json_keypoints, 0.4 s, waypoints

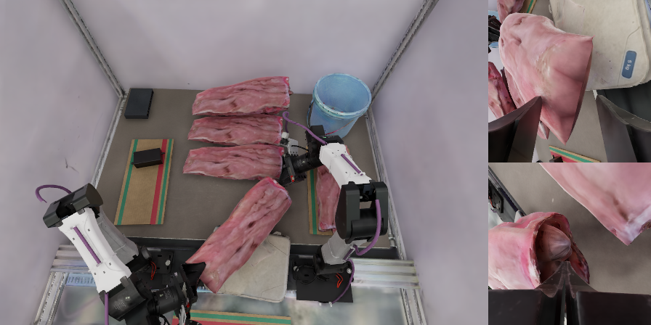R 260 -151 117, -7 73 -68, 38 -61 -70, 0. L -46 82 150, 36 -80 -48, -51 26 -82, 63. Camera -110 -48 968, 47 2 -88, 4 -100 0
{"right": {"points": [268.7, -239.3, 197.9, 256.5, -145.3, 123.8, 264.0, -157.4, 109.8]}, "left": {"points": [-89.2, 177.6, 207.7, -66.9, 92.9, 115.9, -24.4, 71.2, 183.4]}}

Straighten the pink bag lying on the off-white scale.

{"right": {"points": [223.1, -251.4, 242.8, 217.4, -158.5, 166.4, 223.3, -171.7, 152.6]}, "left": {"points": [-34.4, 201.6, 227.0, -4.4, 105.5, 151.4, 26.5, 91.7, 219.5]}}
